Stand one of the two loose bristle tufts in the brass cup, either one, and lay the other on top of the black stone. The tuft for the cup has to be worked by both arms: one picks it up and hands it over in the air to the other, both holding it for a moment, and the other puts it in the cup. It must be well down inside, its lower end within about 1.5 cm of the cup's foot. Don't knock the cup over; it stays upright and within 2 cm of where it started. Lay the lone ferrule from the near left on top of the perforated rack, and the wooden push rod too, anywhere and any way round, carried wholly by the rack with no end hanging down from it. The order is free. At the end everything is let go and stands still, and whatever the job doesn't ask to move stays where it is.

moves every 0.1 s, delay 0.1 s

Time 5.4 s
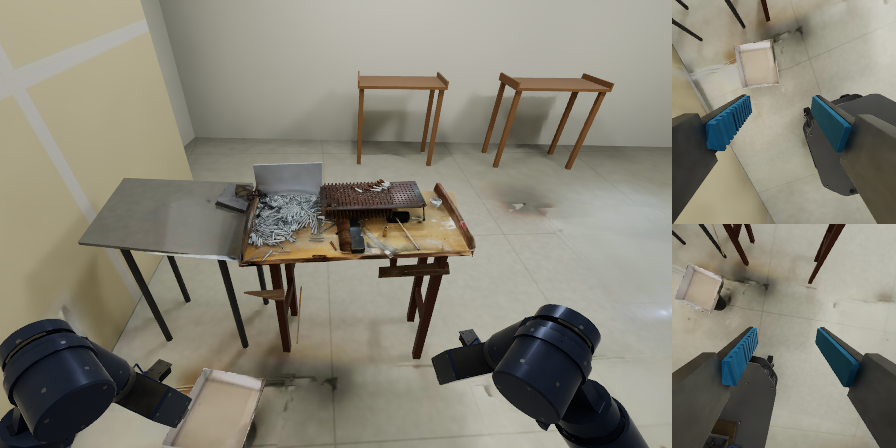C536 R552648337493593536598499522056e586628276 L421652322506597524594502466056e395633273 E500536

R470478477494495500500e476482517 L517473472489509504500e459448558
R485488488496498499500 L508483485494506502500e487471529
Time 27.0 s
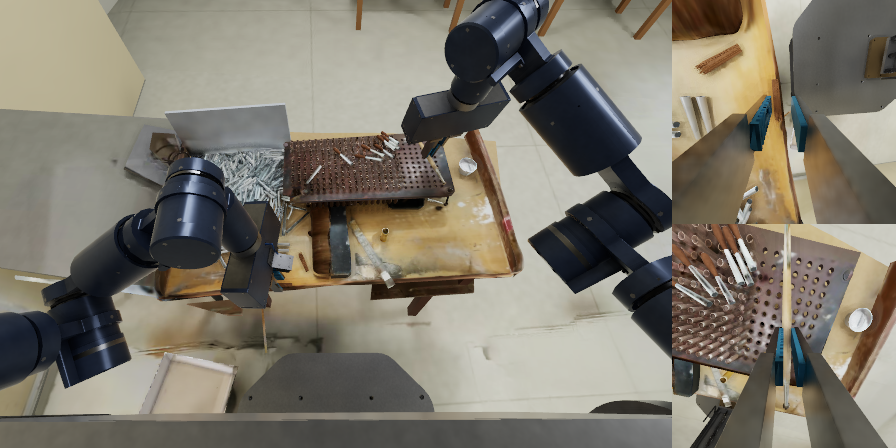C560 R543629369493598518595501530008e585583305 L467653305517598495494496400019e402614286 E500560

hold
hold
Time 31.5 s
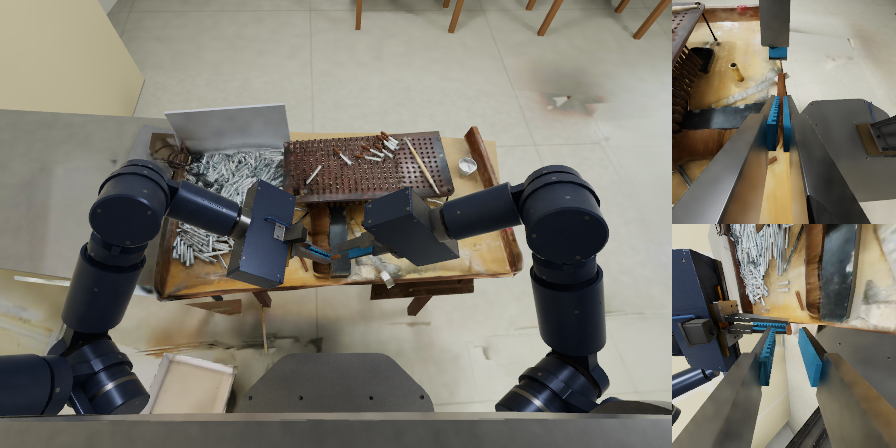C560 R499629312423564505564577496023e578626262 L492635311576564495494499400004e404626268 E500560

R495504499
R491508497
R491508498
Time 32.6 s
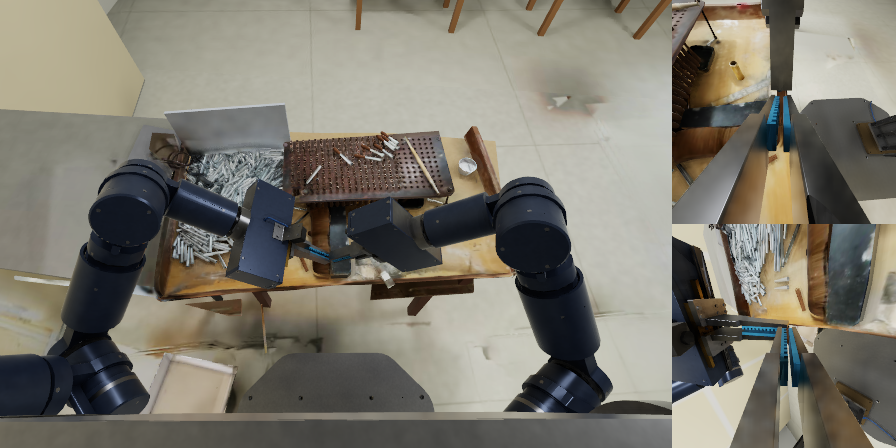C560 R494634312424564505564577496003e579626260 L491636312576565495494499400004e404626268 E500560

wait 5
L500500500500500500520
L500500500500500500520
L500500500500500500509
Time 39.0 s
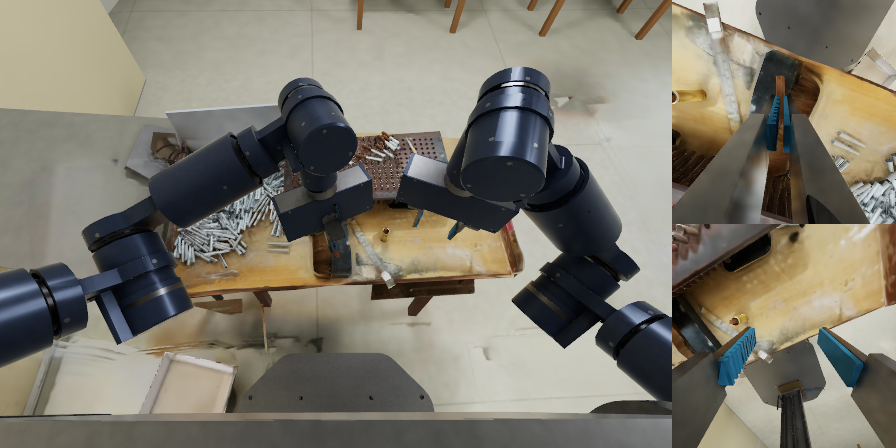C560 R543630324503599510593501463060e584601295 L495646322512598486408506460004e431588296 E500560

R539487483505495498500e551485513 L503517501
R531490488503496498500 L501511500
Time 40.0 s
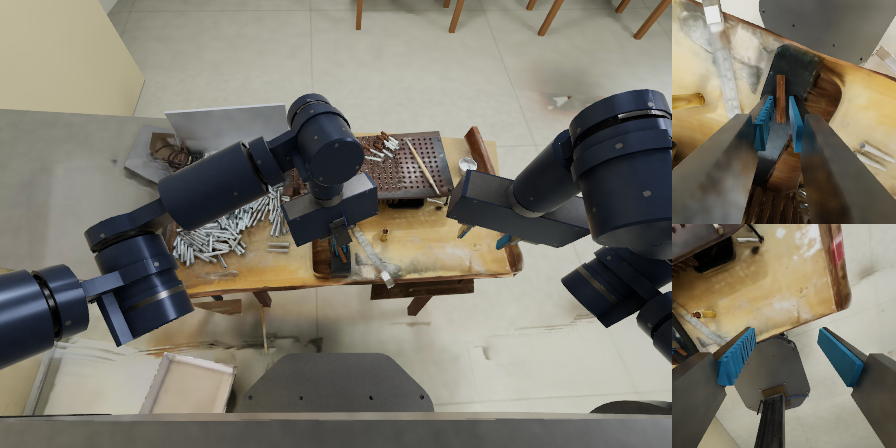C560 R558626317505599516595500468060e601597298 L497651323513598486408506460023e431588296 E500560

Re512487506 L482462489500500500528
Re516484508 L469459482500500500506
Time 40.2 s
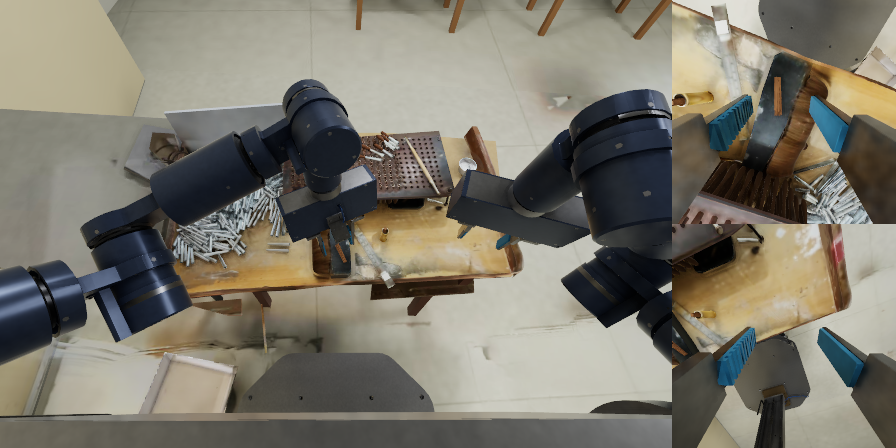C560 R558626317505599516595500468060e602596298 L495643321512598487408506460055e430588297 E500560

L469468483
L476476487
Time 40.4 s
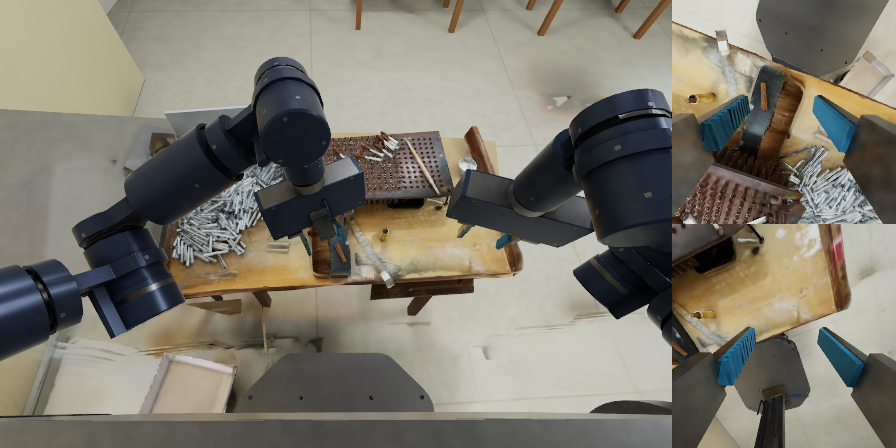C560 R558625317505599516595500469060e604594299 L489635318512598487408506460059e426590298 E500560

L488488493e488498506
Re510489505 L497498498e492496505
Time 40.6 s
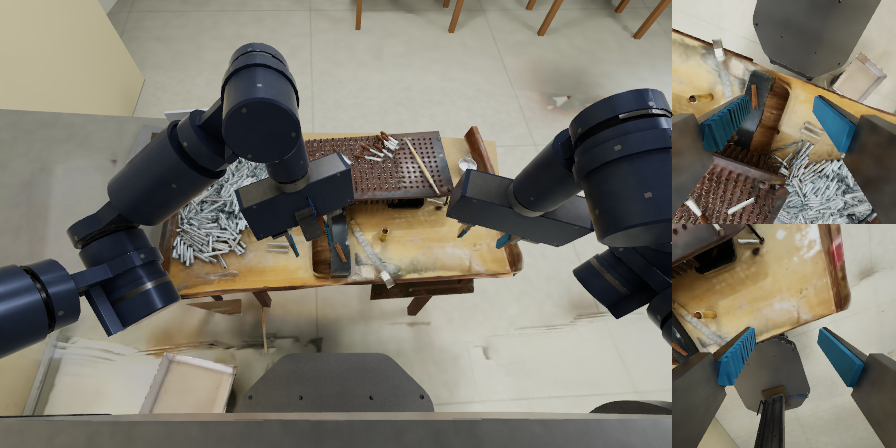C560 R558625317505599516595500469060e605593300 L484630315513598486409506460059e423590299 E500560

Re508490504
hold
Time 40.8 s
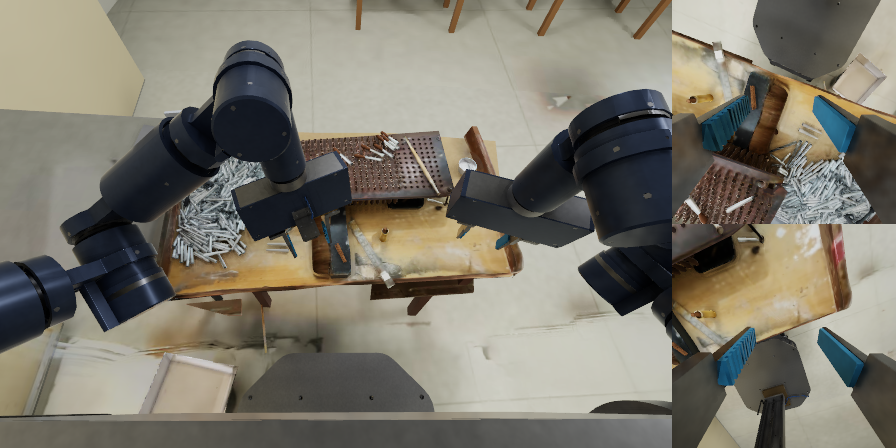C560 R558626317505599516595500468060e606592300 L484630315513598486408506460059e422590299 E500560

hold
hold
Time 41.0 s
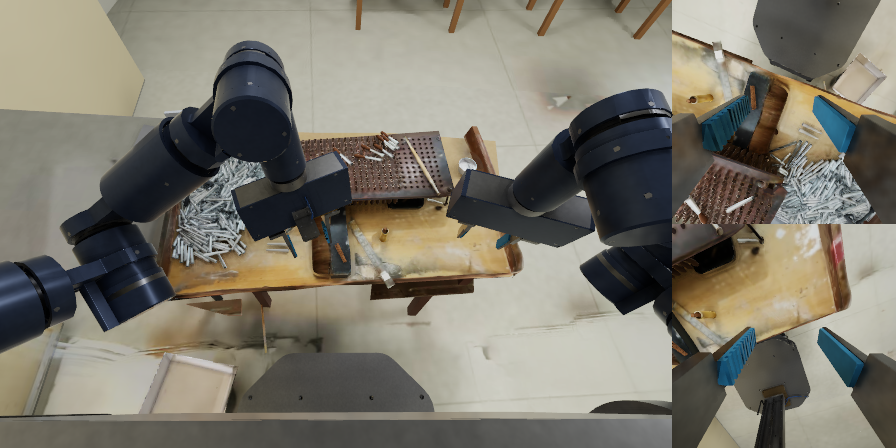C560 R558626317505599516595500468060e606592300 L484630315513598486408506460059e422590299 E500560

hold
hold
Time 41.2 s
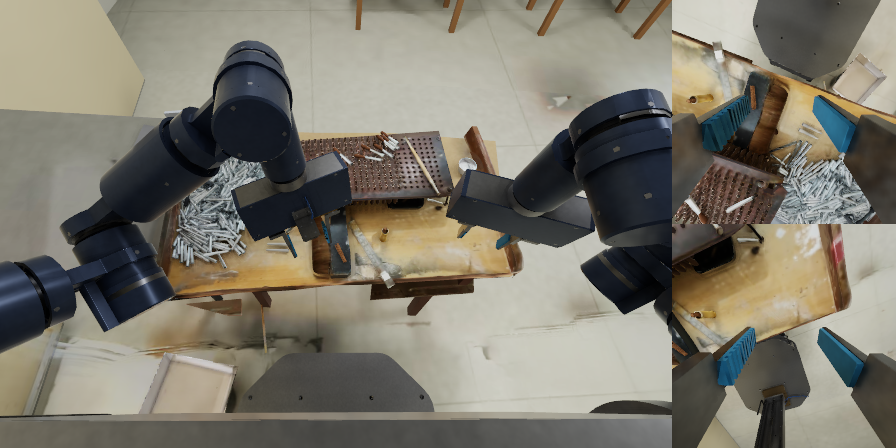C560 R558626317505599516595500468060e606592300 L484630315513598486408506460059e422590299 E500560

hold
hold
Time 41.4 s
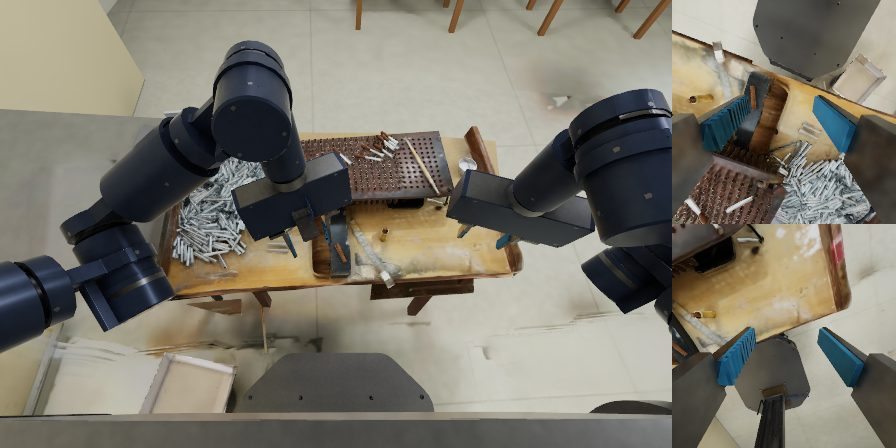C560 R558626317505599516595500468060e606592300 L484630315513598486408506460059e422590299 E500560

hold
hold
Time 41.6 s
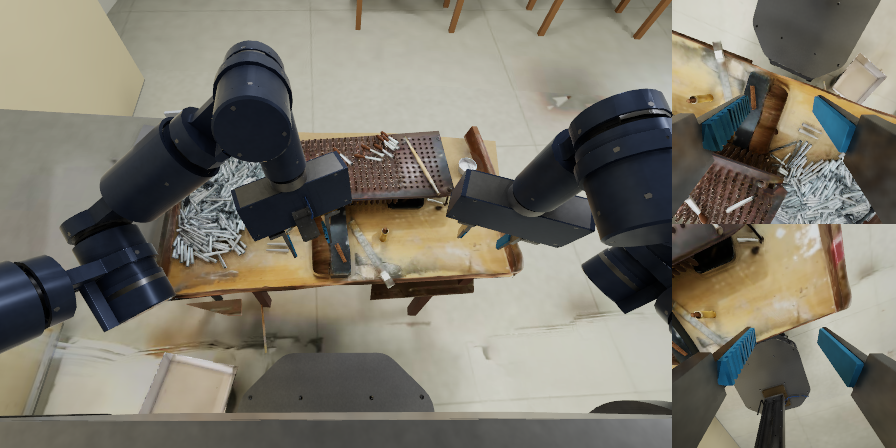C560 R558626317505599516595500468060e607592300 L484630315513598486408506460059e422590299 E500560

hold
hold
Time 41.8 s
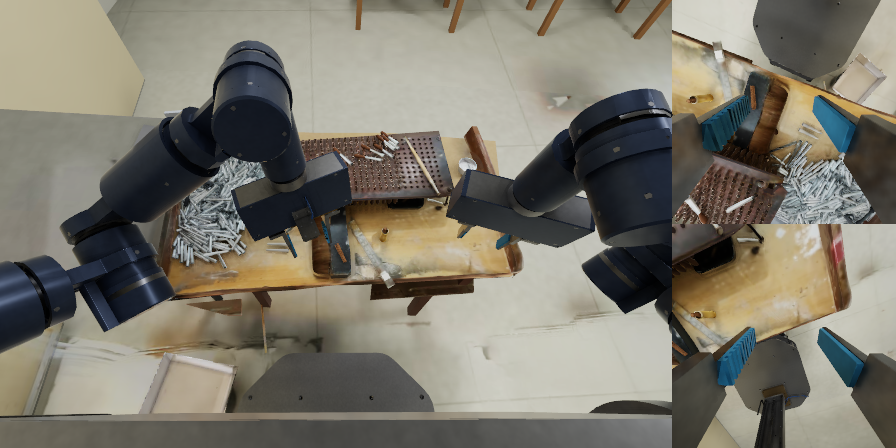C560 R558626317505599516595500468060e607592300 L484630315513598486408506460059e422590299 E500560

hold
hold
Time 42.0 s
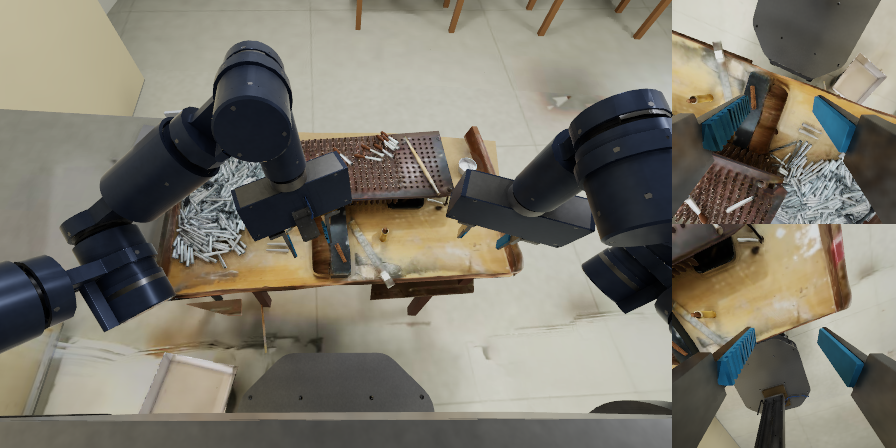C560 R558626317505599516595500468060e607592300 L484630315513598486408506460059e422590299 E500560

done
